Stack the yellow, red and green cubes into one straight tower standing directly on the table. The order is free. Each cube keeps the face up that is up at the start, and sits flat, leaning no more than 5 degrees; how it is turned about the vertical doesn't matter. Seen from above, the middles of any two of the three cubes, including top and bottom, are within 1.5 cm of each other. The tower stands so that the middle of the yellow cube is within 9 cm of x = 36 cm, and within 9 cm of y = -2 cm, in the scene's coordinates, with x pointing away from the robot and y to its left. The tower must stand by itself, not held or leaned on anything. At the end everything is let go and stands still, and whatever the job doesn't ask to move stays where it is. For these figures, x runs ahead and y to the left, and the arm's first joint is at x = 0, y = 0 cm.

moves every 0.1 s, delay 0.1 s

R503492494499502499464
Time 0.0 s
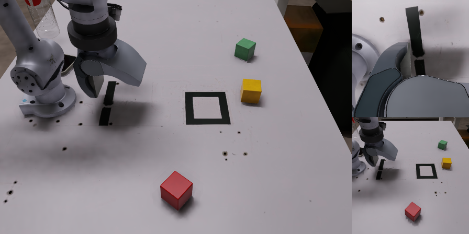C546 R463610379494599508599507487102

R507484488497503499464
R519480470496508498477
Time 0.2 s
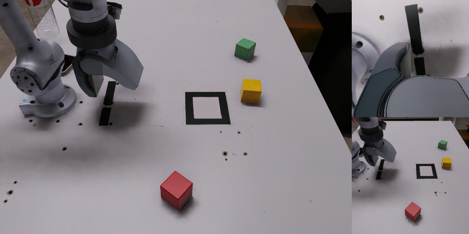C546 R464607377494600507599507486080

R528480455497512498495
R532484447497516498500
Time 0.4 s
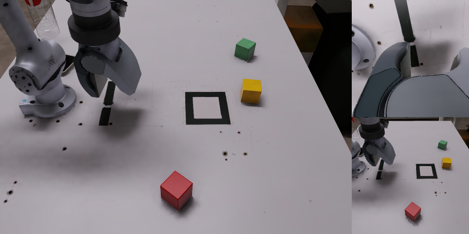C546 R468603371496600505598505480067

R532489444497517498500
R532494444497517499500
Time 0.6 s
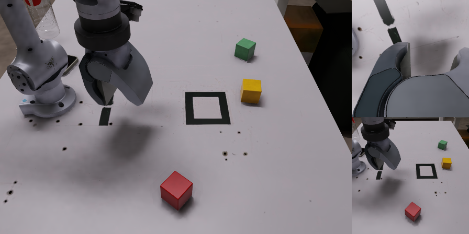C546 R475600360498600503595502470067

R532496444497518499500
R532500444498517499500
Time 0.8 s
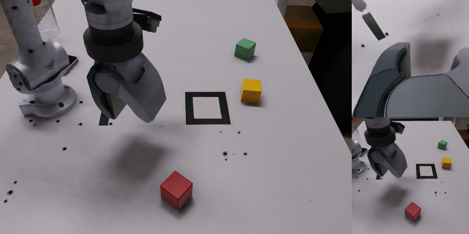C546 R481599348500600501591501458067

R531502444499516500500
R528506448500513501500
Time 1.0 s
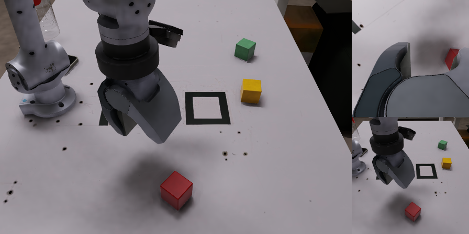C546 R488599337500600500585499448067

R527509452500511500500
R518508467500508500500
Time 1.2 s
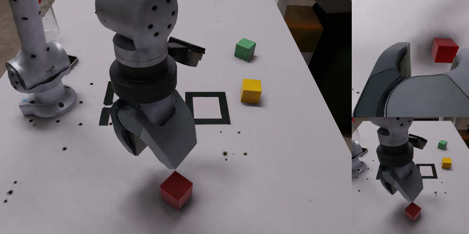C546 R494600326500600500580500440067

R510506480500504500500
R504503491
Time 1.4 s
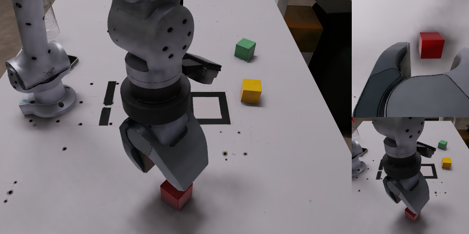C546 R497601320500600499578499437067

R501501497
hold
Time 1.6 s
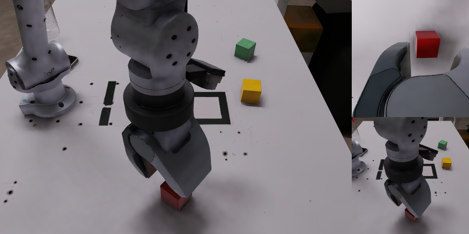C546 R498602319500600499577499436067

hold
R503505500
R505509501
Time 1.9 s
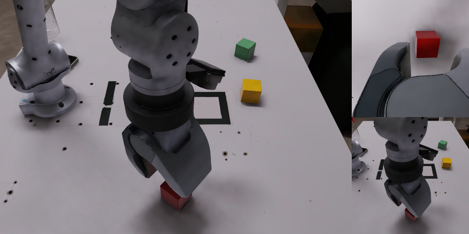C546 R498602318500600499577499436067

R504515502
R503519502
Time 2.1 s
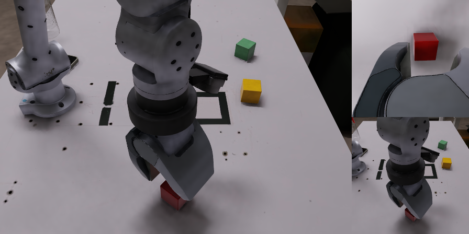C546 R499604318501600499577499436067

R501523502
R499524502
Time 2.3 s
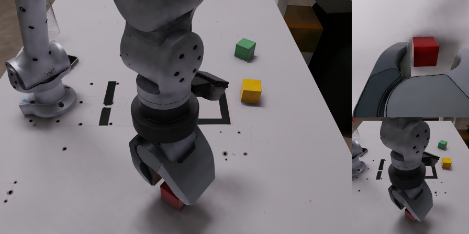C546 R500608318501600499577499436067

R500519500501500501493
R503514498501500501493
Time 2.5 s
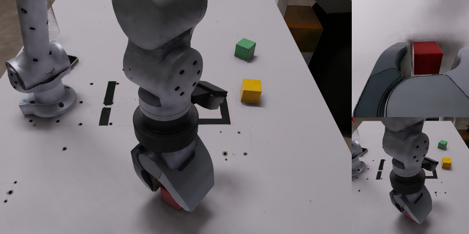C546 R500613318500600499577499436065

R505507497501500500483
R505502497500500500486
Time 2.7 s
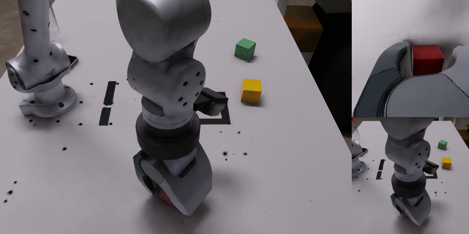C546 R501615318500600500577500436058

R502499498500500500479
R500499500500500500486
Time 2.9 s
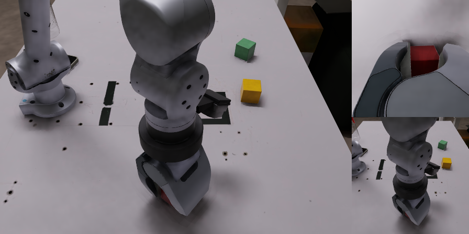C546 R501615317500600500577500436048

R500495500500500500485
R500491500500500500485
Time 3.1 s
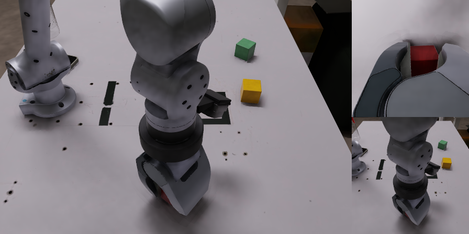C546 R501615317500600500577500436047

R502481502500500500485
R502474504
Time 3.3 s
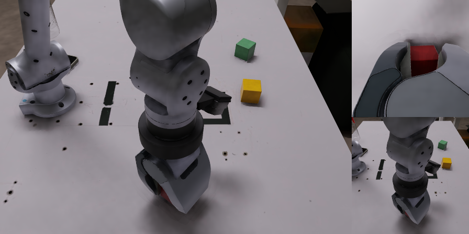C546 R501613318499600501577501436047

R505471510
R507471517
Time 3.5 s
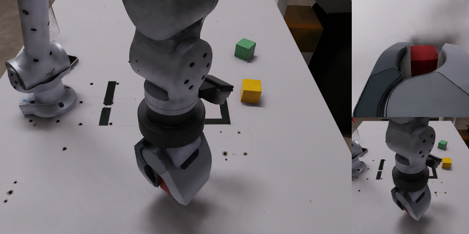C546 R501607319499600501576501436047

R507479515
R505487510
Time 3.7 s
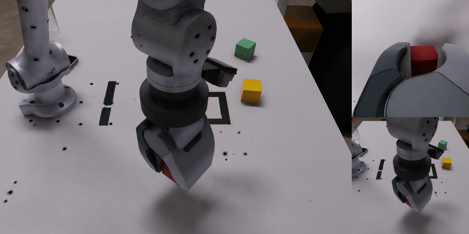C546 R502602322499600501576501436047

R502494505
R501497501
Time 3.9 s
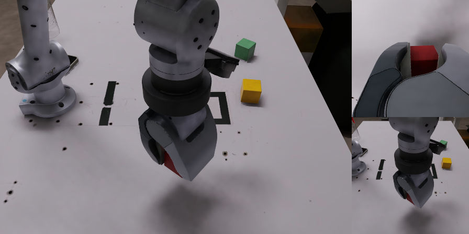C546 R503600324499600501577501436047

hold
hold
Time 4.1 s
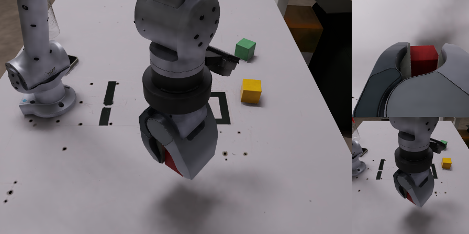C546 R503600324499600501577501436047

hold
R503498510
R506497520
R510497539
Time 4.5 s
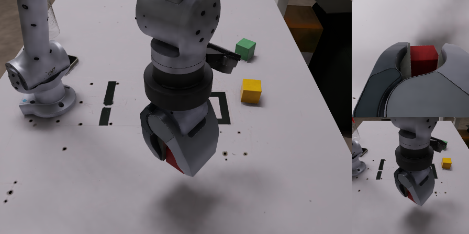C546 R504599326500600500576500435047

R513497552
R515500558
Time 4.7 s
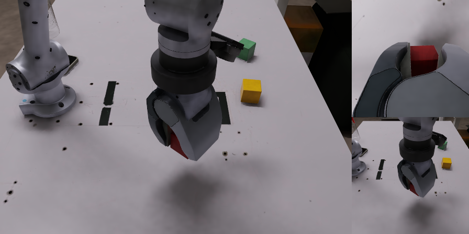C546 R506598335500600501576501434047

R515503559
R514508559
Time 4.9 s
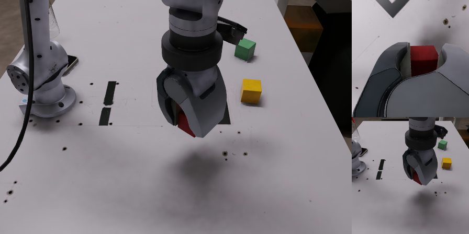C546 R510598346500600501575501434047

R514513558499498500490
R512519552
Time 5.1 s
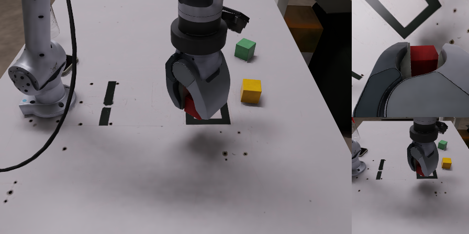C546 R513600358500600500575500434047

R510523546
R506519531
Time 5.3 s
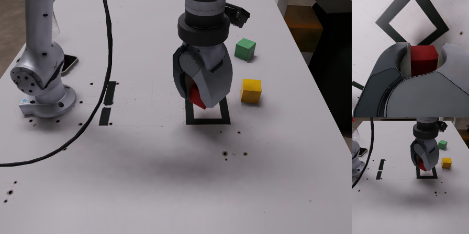C546 R516604368501600500576499435047

R502513519
R500513508
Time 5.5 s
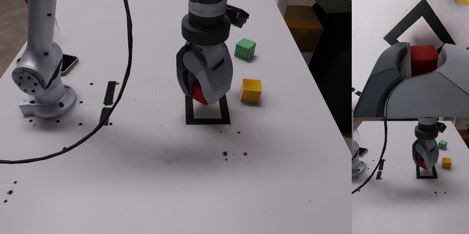C546 R517607373500600500576500435047

R499516503
R499515500
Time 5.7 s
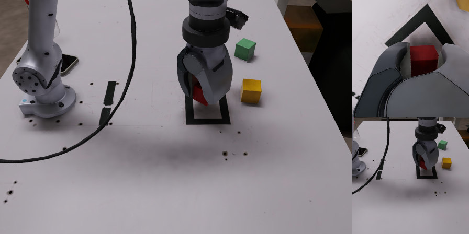C546 R518610374500600500577500436047

R499513500
R499510500
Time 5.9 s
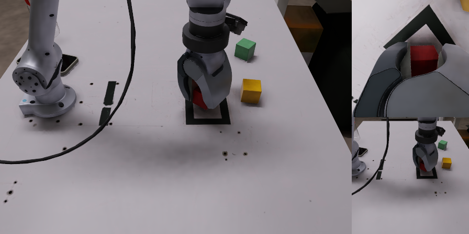C546 R518613374500600500577500436047

R498507500
R497504501500500500520
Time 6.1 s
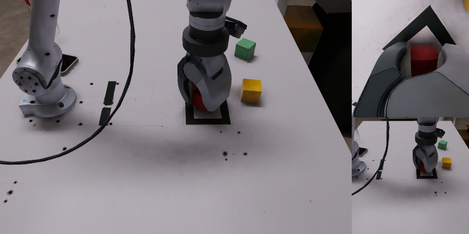C546 R518614374500600500577500436047

R496502502500500500520
R497501502500500500514
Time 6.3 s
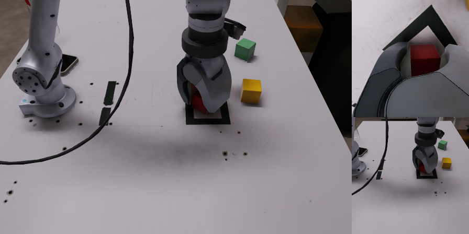C546 R517615375500600500576500436057

hold
hold
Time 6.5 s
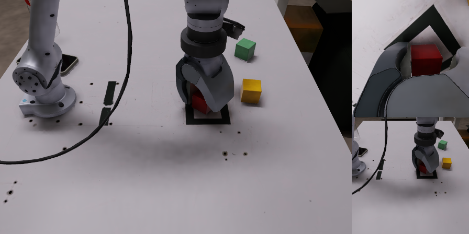C546 R517615375500600500576500436065

hold
R500490501
R500479501
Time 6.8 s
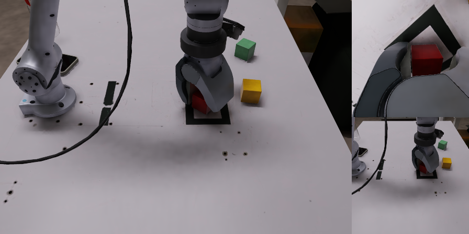C546 R517614375500600500576500436065

R512470517500499499500
R522467533500498499500
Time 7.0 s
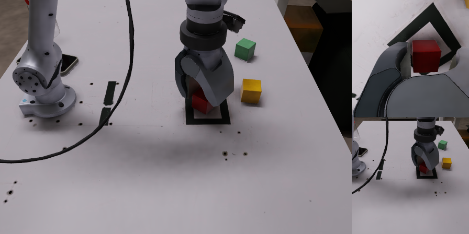C546 R517609376499600500576500435065

R530475546500496499500
R532485551500496500500
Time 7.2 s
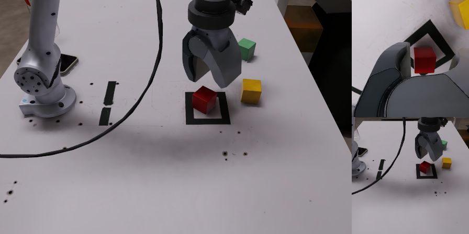C546 R522603383500600500577500436065

R532492553500495500500
R533495554500495499500
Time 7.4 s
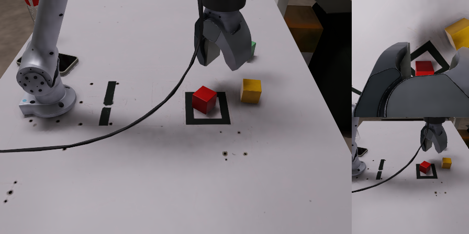C546 R529600394500600500578500438065

R533499554500496500500
R533501554500496500500
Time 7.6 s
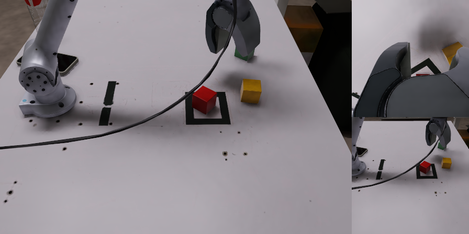C546 R535599404500600500580500440065

R530506550501496498500
R528509546501497496500
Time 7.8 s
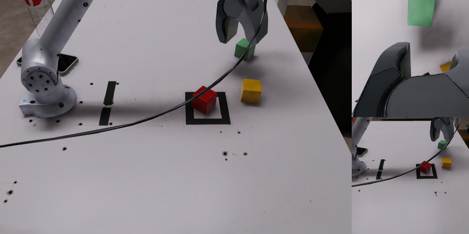C546 R542599415500600500581500442065

R519508532501498497500
R512507521501498498500
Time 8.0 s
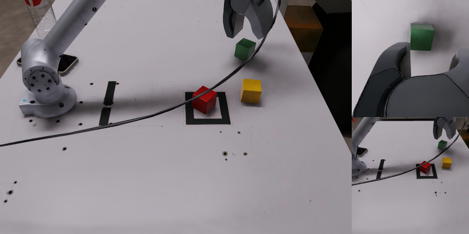C546 R547601423503600501582498443065

R505503508
R501502503
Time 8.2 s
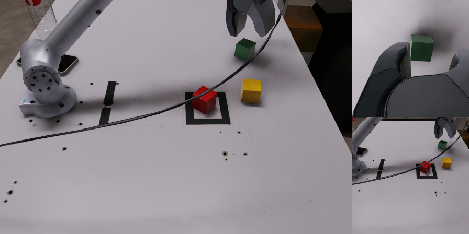C546 R549602426504600502583498444065

hold
hold
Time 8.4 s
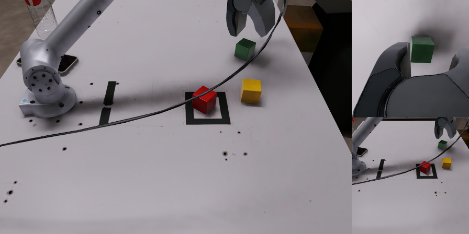C546 R549602427504600502583498444065

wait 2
R498504500500505501500
R496508499499510502500
R496514499499507503500
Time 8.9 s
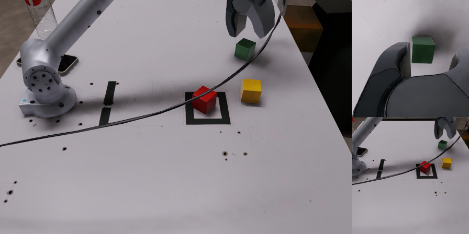C546 R549603426503600501580498440065

R498519499499504503500
R498523499499502502500
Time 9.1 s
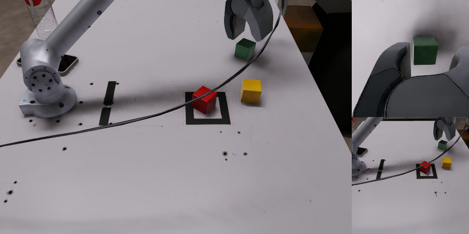C546 R548606427502600501577499436065

R499524499
R500518497499500501495
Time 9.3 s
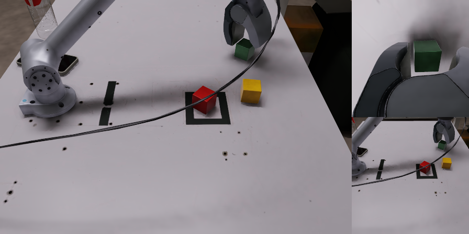C546 R548611427501600500576500435065

R503512495500500501495
R505507495500500500483
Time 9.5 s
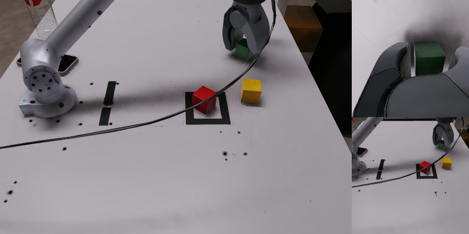C546 R548614426500600500576500435062

R504503495500500500486
R502500497500500500479
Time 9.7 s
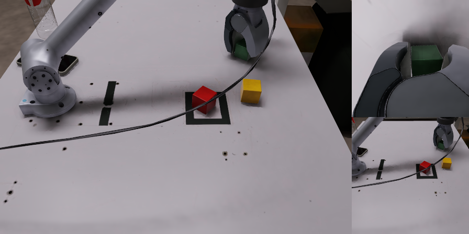C546 R549615425500600500576500435052

R502499498500500500486
R501495499500500500485
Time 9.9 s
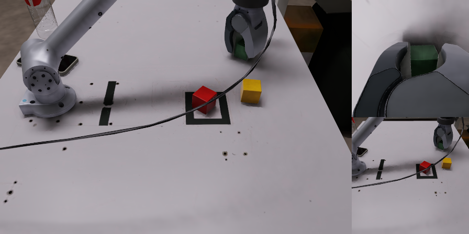C546 R549615425500600500576500435046

R501492499500500500485
R500482497500500500485
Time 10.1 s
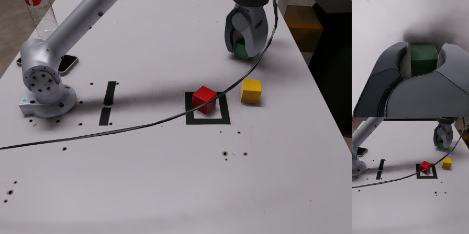C546 R549614425500600500576500435046

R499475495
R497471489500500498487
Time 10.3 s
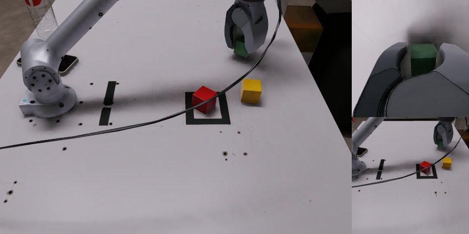C546 R549610424499600500576500435039

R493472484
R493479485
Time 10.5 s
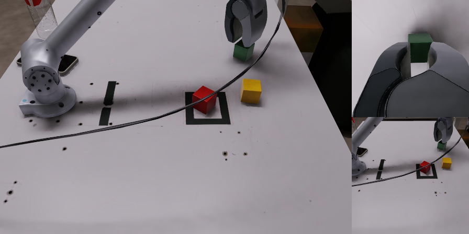C546 R548604422501600500576500435031

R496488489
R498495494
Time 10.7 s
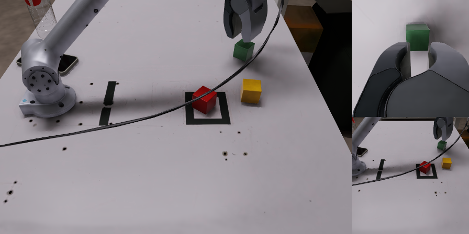C546 R546600420501600500576499435031

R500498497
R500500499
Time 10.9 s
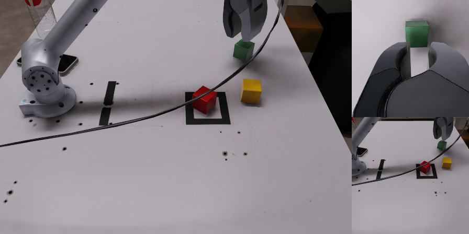C546 R546599419501600500576499435031

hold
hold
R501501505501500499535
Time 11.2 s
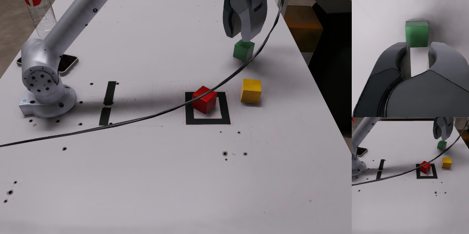C546 R546599419501600500576499435031

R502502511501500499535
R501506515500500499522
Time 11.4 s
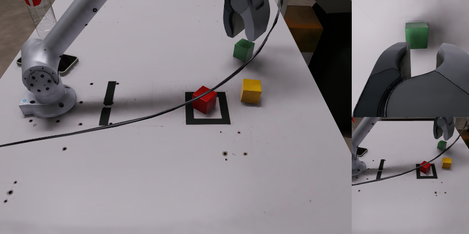C546 R546600420502600501576499435053

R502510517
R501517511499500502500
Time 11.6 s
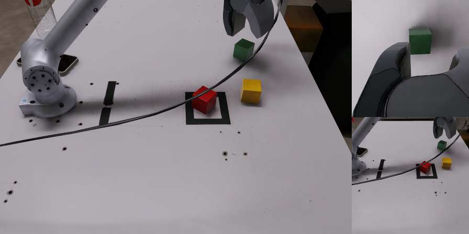C546 R547601424503600501576499435065

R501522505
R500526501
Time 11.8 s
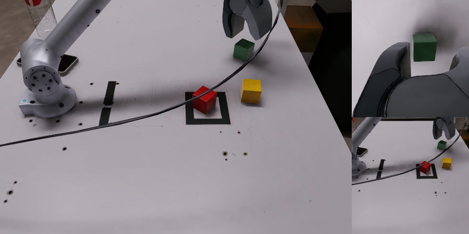C546 R547605426502600500576499435066

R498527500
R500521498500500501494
